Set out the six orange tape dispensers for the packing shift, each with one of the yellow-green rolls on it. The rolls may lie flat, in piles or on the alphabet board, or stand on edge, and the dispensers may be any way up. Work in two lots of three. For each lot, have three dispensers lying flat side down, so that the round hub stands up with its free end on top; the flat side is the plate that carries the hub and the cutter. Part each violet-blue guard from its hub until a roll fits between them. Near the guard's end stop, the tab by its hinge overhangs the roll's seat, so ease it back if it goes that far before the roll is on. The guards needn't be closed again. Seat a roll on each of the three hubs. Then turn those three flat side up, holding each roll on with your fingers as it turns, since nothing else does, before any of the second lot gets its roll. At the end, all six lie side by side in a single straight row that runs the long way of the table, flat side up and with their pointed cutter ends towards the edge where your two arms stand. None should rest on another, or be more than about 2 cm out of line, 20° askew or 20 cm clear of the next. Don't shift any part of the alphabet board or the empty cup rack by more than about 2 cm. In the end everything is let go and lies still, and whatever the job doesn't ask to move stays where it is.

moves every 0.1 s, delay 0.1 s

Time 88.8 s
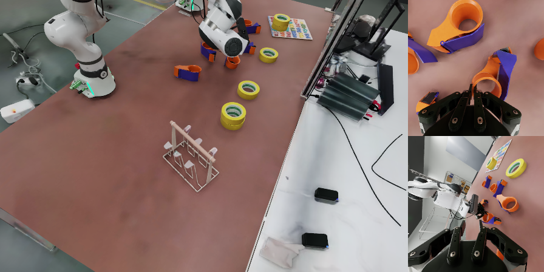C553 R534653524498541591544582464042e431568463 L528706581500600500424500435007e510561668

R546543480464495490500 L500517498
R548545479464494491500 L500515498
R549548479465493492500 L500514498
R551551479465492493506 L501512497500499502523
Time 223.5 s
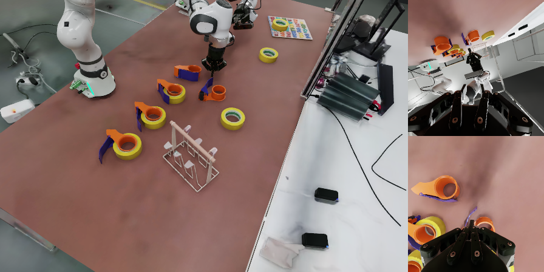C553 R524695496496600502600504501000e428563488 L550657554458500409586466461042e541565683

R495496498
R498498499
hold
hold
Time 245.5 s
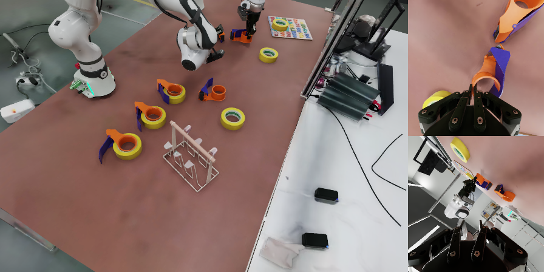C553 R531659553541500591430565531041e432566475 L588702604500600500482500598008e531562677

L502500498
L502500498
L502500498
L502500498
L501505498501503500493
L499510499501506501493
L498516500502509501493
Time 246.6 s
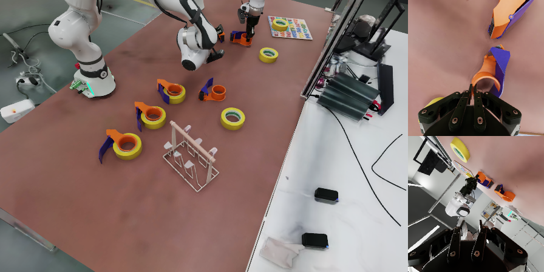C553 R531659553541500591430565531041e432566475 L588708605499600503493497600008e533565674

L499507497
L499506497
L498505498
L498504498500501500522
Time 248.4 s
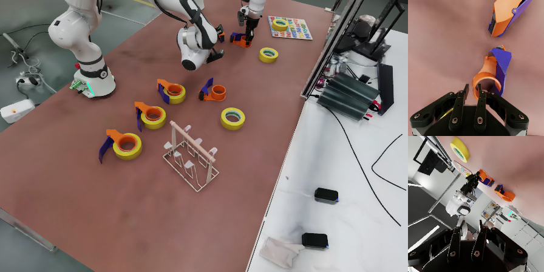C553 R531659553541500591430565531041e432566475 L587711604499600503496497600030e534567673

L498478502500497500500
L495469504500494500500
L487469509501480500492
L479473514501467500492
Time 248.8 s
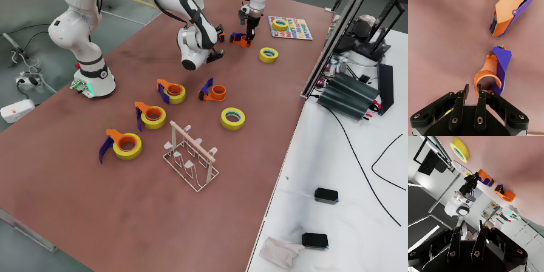C553 R531659553541500591430565531041e432566475 L588707603499600502493498600030e534566674

L468482519501451500484
L459489524501440500492
L457492524501438500484
L459493522500440499492
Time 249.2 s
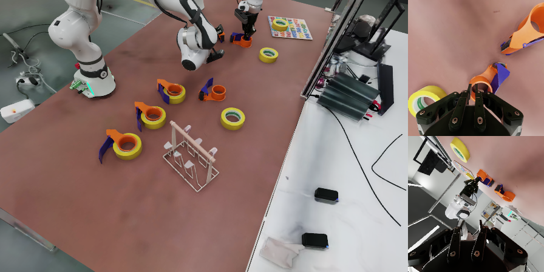C553 R531659553541500591430565531041e432566475 L583704606499600504450496586014e529562676

L468497518499453499487
L476502515498466499494
L484505511498479500495
L490506509498487501500
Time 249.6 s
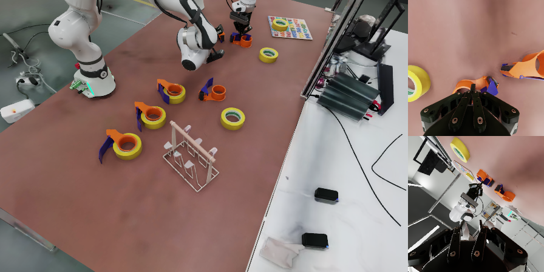C553 R531659553541500591430565531041e432566475 L575705610499600505418497558001e524559677

L493503506498491501500
L494501503498493501500
L501500510498494500500
L508499518498494500500
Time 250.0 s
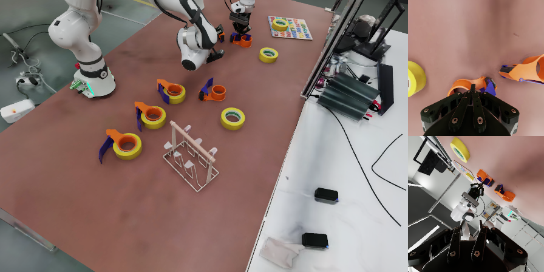C553 R531659553541500591430565531041e432566475 L574706611499600504416497554000e524559677

L513499526499494501500
L515498531499495501500
L513497533498497501500
L510497537498498501500
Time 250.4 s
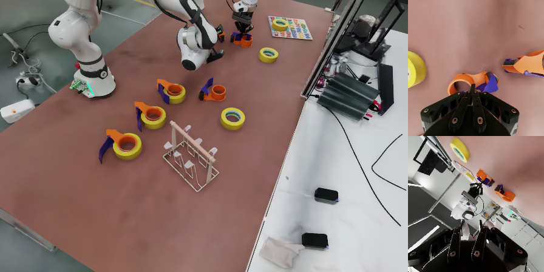C553 R531659553541500591430565531041e432566475 L580707616500600505414497551000e525559678

L504497540
L500497543
L495497533
L493497524
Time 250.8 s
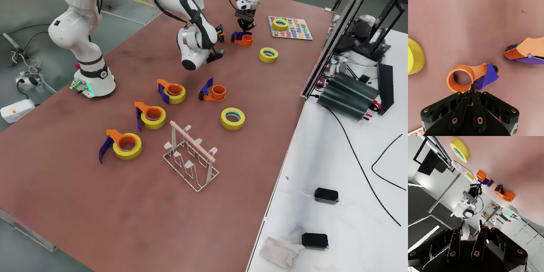C553 R531659553541500591430565531041e432566475 L584707625500600504414498551000e527557681

L491497514
L492496507
L493488505
L493482504
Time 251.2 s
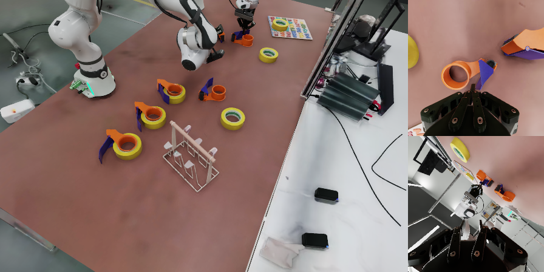C553 R531659553541500591430565531041e432566475 L584708629499600505414497551000e527557683

L493469504
L493457505
L491456507
L491460508
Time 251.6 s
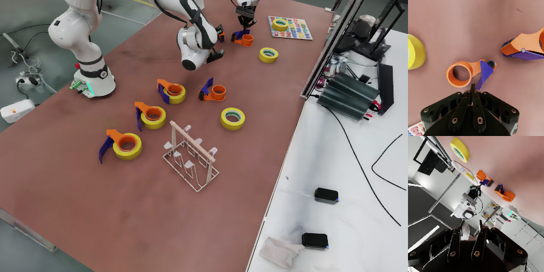C553 R531659553541500591430565531041e432566475 L584702627500600504414498551000e525555685

L491473510
L491485511
L491493511
L492496511
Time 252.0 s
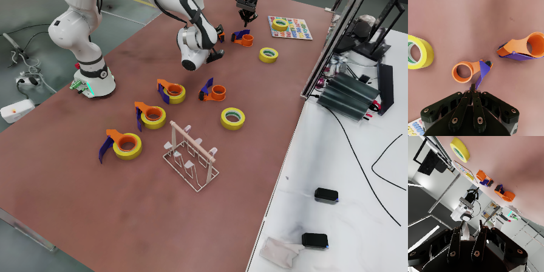C553 R531659553541500591430565531041e432566475 L584694627500600503414498551000e521552690

L493496510
L494495508
L495494506
L495493505
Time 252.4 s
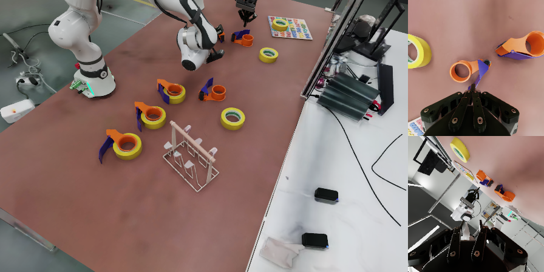C553 R531659553541500591430565531041e432566475 L583695628499600503414498550000e521551690

L495494504
L496495503
L497497502
L497498501
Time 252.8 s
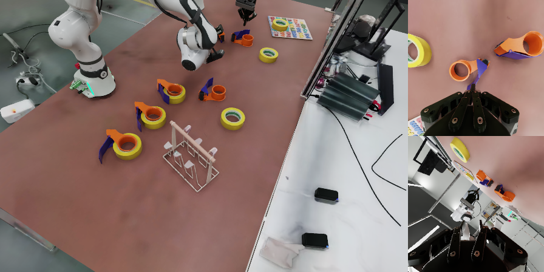C553 R531659553541500591430565531041e432566475 L583694629499600503413498550000e520551691

L498499501
L498499500
hold
hold
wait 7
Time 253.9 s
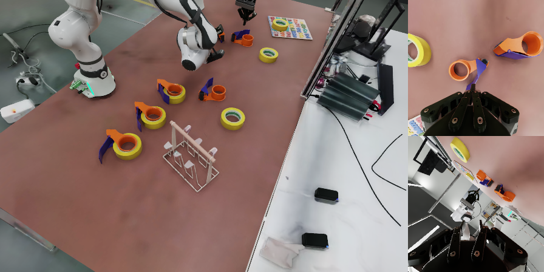C553 R531659553541500591430565531041e432566475 L582693630499600503413497550000e520550692

L492500498500504500500
L484499496500508499500
L463498491501520498500
L444496487502531496500
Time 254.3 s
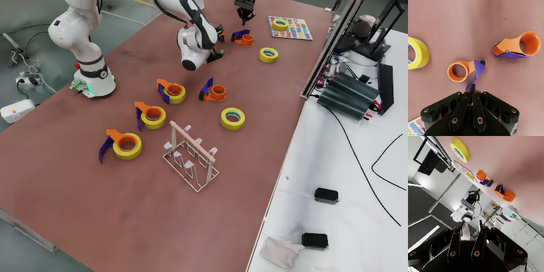C553 R531659553541500591430565531041e433566475 L580693629498600503416497553000e518550692

L426494484504542494514
L416492482504548493511
L411491482505552493522
L412490482505553493510
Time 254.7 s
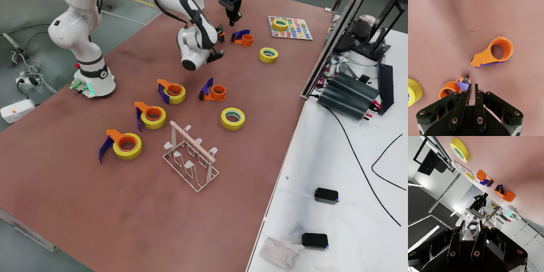C553 R531659553541500591430565531041e433566475 L556693624502600508443495582013e511547695

L420491484506550494523
L428492486507547495512
L451500490506536495518
L470508493504526496508
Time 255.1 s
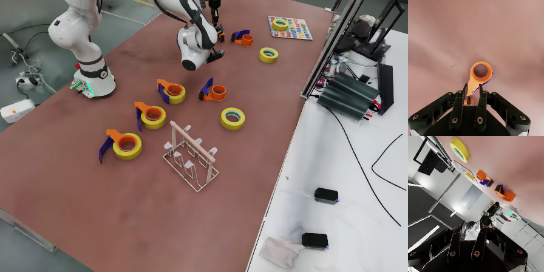C553 R531659553541500591430565531041e433566475 L529690619510599510489491599035e502546698

L491515496502516497507
L503520498501509497500
L507518496500505498500
L506515493499504499500
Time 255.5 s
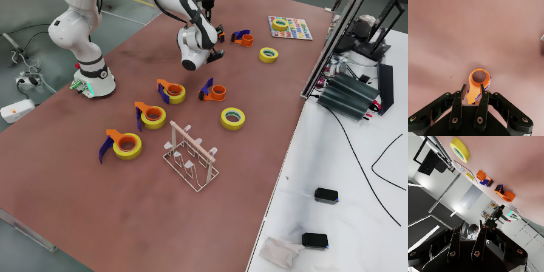C553 R531659553541500591430565531041e433566475 L523692620514598512505487599042e501546697

L506511491499502499500
L507508491498502498500
L507506490498502498500
L507506490498502498500
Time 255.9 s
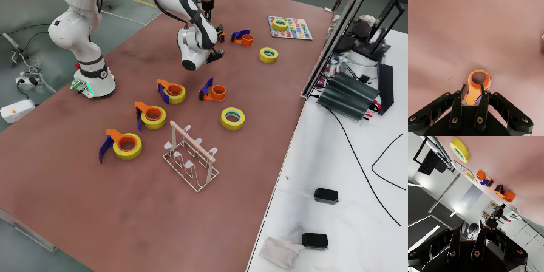C553 R531659553541500591430565531041e433566475 L523694621513598512505487599042e501546696

L507506490498502498500
L507506490498502498500
L507506490498502498500
L507506490498502498500
L507506490498502498500
L505506492
L502505494
L500503495
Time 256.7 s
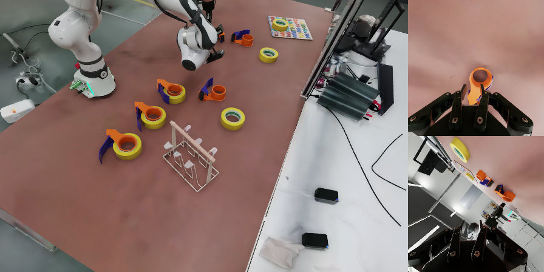C553 R531659553541500591430565531041e433566475 L525695619515598510508488599042e502546695

L499501495
L499500495
L499499496
L498500498
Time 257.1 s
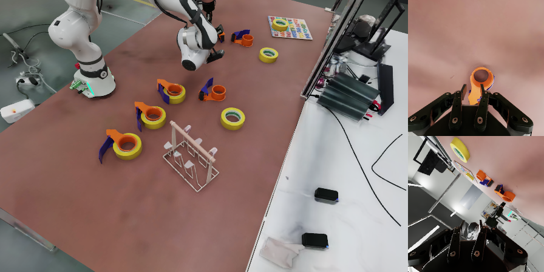C553 R531659553541500591430565531041e433566475 L525696618515598510508489599042e503547694

hold
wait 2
R500500498498500496500 L499510500
R501500497496500492500 L500519500
R503501493491500481500 L500529501
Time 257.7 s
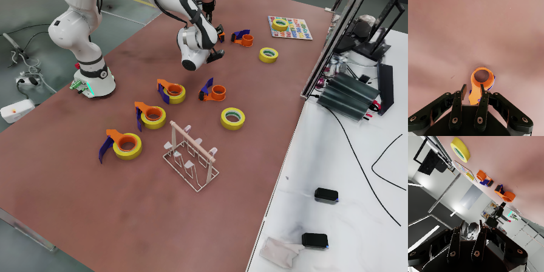C553 R531659553541500591431566531041e433566475 L525696618516598510507489599042e503547693

R504502489487500471500 L500536501
R506503484481500459500 L500537501501499501500
R508504481478500452500 L501536500
R509504480476499447500 L503527499
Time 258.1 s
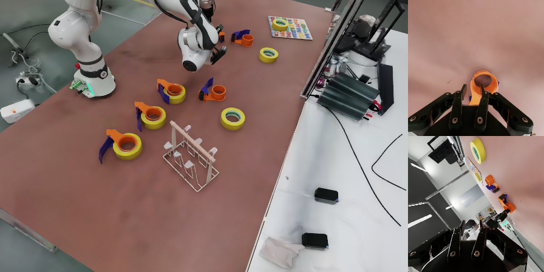C553 R533659550542500591456587520041e433566475 L524706619516598510507488599042e507550686

R509503481475499445500 L503520498
R508503482475499445500 L503510498
R507502483475498445500 L503503499
R507502488479498453500 L503499499500499499460
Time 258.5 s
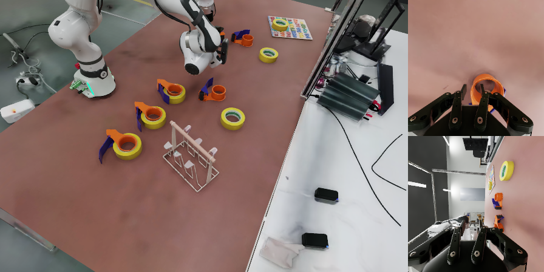C553 R536660543543501590511599494041e433567473 L524712619515598511507488599042e510553680

R507501493482498461500 L503498500499499499460
R509501507488498474500 L503498500500499499460
R510501519492498483500 L502498501500500499476
R510502524495498491500 L502498501500500499492
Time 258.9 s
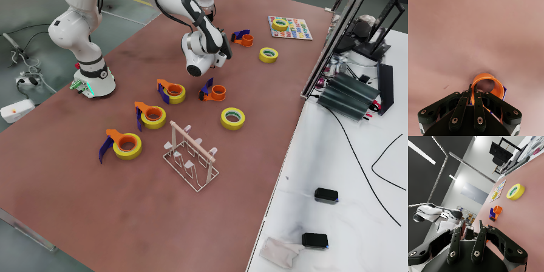C553 R538660541543500590546586478041e434568473 L524712618515598511506488599008e510554679

R510503523497499495500 L502498502500500499493
R508503515498500497500 L502492502500500499493
R507502507 L502485502
R506501502 L502466501
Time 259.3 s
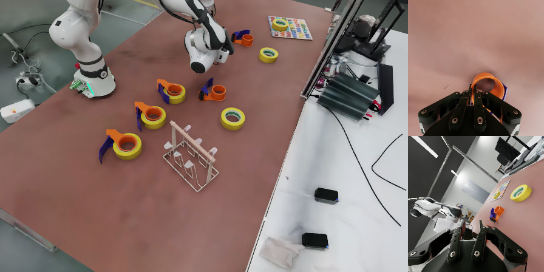C553 R540661547540501591552582477041e436569475 L524712618515598511506488599008e510553680

R505501500 L502448501500499500493
R504500500 L502437500498492502493
R504500500 L504433499495485503493
R504500500 L505442494491471507493
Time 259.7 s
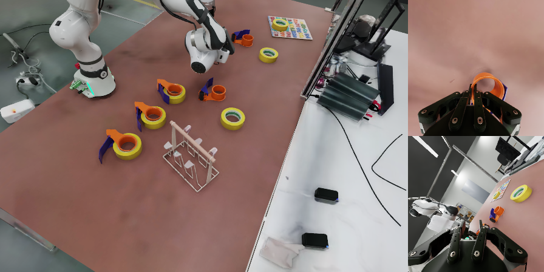C553 R540661547540501591552582476041e436570475 L525703615513599510500490599008e507550686

R504500500 L505455491489459511493
R504500500 L505466487489449515493
R504500501 L505473483490442518493
R503500501 L505474478493438521493
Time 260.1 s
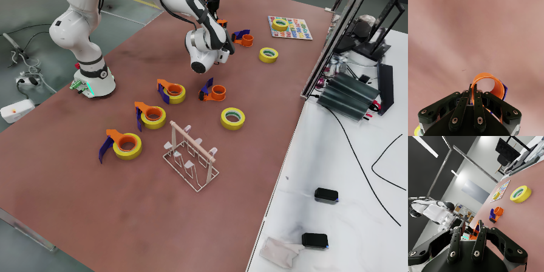C553 R541661547541501591552582476041e436570475 L527690610500600501459499591008e504547695

L505473473495437523493
L504472471499437526493
L503472469501437528493
L503474467502439531493
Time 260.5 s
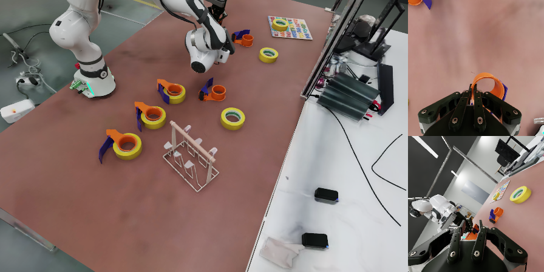C553 R541661548542500591552582476041e436570476 L530684602482598489412488547008e505547695

L503476466502440533493
L503477465499442536493
L503477466496444537493
L503476467494446540493
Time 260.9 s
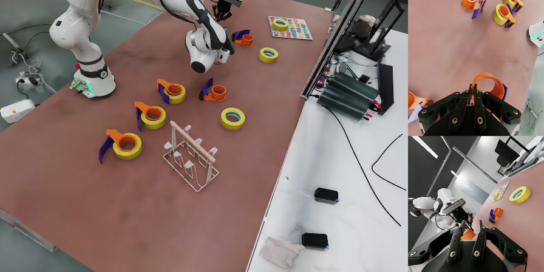C553 R541661548542501591552582475041e436570476 L532678593463589472410459487008e509547694

L503475468493448542493
L504473468492451545493
L505473468492454547493
L506473469492458551493
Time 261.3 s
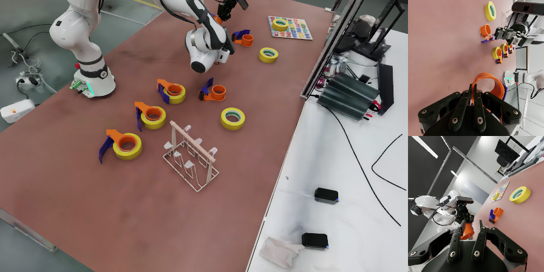C553 R541661548542501591552582475041e436570476 L533672584453568444453427451008e512548693

L508473470492461554493
L509473470492466557493
L512473470492469559493
L512474472492475556493
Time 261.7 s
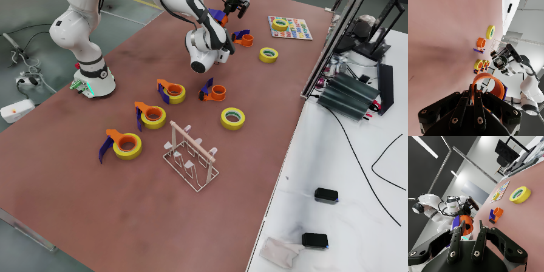C553 R541661548542501591552582475041e436570476 L534666576450537421520417449008e519551689

L514476474492480551493
L513479478492486539493
L512481481493489528493
L511483485494492516493
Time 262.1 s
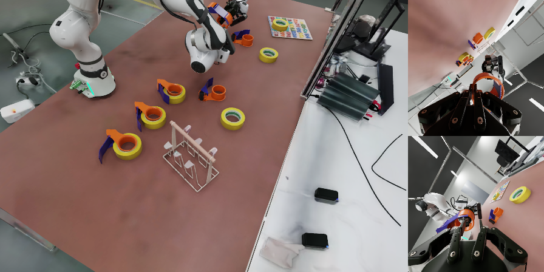C553 R541661548542501591552582475041e436570476 L535663571454509412566437459008e527556684

L509484489495494509493
L508484491496495504493
L508484493496496502493
L508485493496496501493
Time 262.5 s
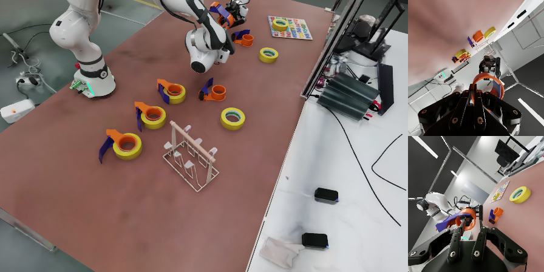C553 R541661548542501591552582475041e436570476 L536663569455504411573443461008e529558682

L507486494496496501493
L507486495496496501493
L506487495496496501493
L506487495496496501493
L506487495496496501493
L506487495496496501493
L507487495496496501493
L506489496497496501493
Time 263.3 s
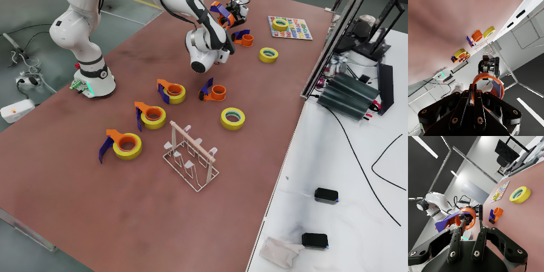C553 R541661548542501591552582475041e436570476 L536661568456502410573443463008e529558682

L504492498498497500493
L503493498
L502494499
L502494499
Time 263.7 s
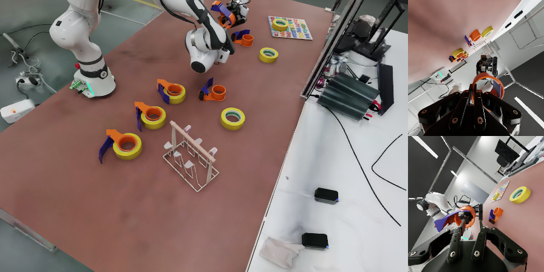C553 R541661548542501591552582475041e436570476 L537660568457501410574444464008e529558682

L502494499
L502494499
L502494499
L501494500
L500495501
L500496501
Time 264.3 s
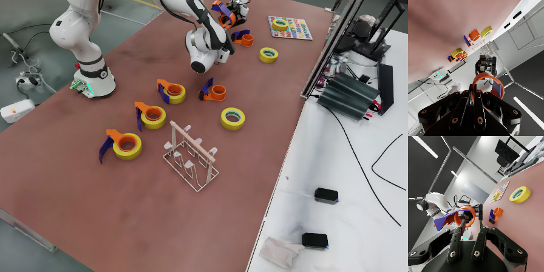C553 R541661548542501591552582475041e436570476 L538660567458500409575444465008e529558682

L500497502
L499497502
L499497502
R503501510503499505500 L499497502
R506502520505498509500 L499497502
R509503529506497513500 L500497502
R513505535507497515500 L499498502
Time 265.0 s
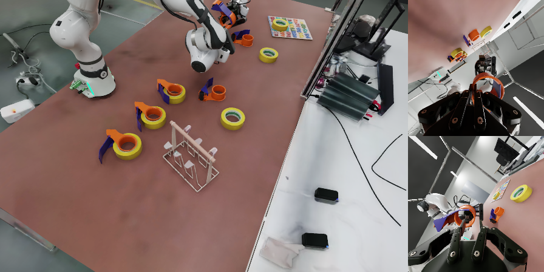C553 R541661550541500591549584478041e437570477 L538659567459500409575444466008e529558682

R514507530505498512500 L499499502
R514507523503499508500 L499500502
R513507516502500505500 L499500503
R512506513501501504500 L499500503
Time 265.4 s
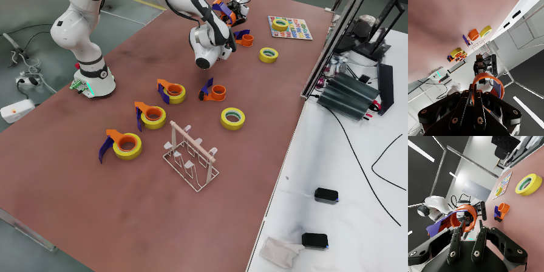C553 R543661559538499592543589483041e440573479 L538659567459500409575443466008e529558682

R512505512500501504500 L499500503
R511504513500501504500 L499500503
R509504511500500503500 L499500503
R507504508500500503500 L499500502
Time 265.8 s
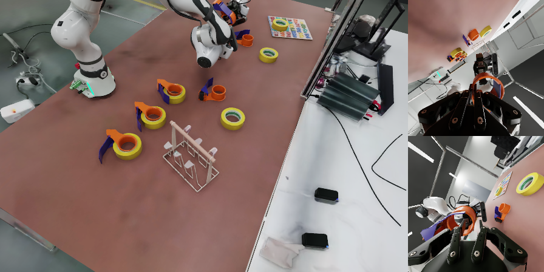C553 R545661561538499592542589484041e441574480 L538659567459500409575443466008e529558682

R506505504500500503460
R506505502500501503460
R505505502500501503461
R505505502500501503478
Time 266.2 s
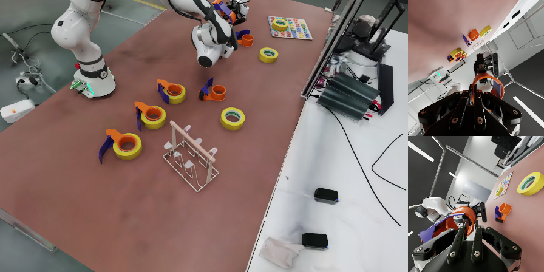C553 R546661562538499592542589484015e441575480 L538659567459500409575443466008e528558683

R505504502500500503491
R505504502500500503491
R504504502500500503491
R504504502
R504504502
R504504502
R504504502
R504504502
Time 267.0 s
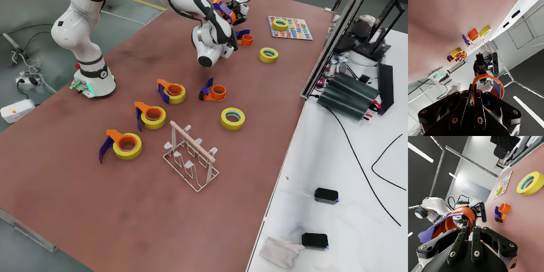C553 R546661563538499592541590484009e442575480 L538659567459500409575443466008e528558683

R504503502
R502503501
R501502500 L497500499
L497500498
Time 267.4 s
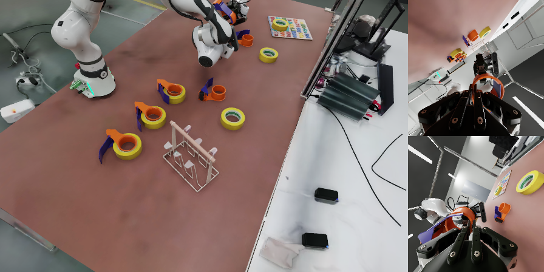C553 R547662563539499592540590484009e442575480 L538659568460500409575443467008e529558683

L497500498
L497500498
L497500498
L497500498
L497499498
L497499498500501500535
L497499498500501500535
L497499498500501500534
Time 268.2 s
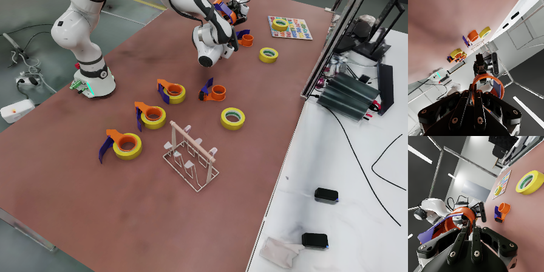C553 R547662563539500592539590483008e442575480 L538659568459500409575443466014e529557683

R498498501 L499500499500501500522
R497497501 L502501500500500500509
R496497500 L503501500
R496497500 L503501500
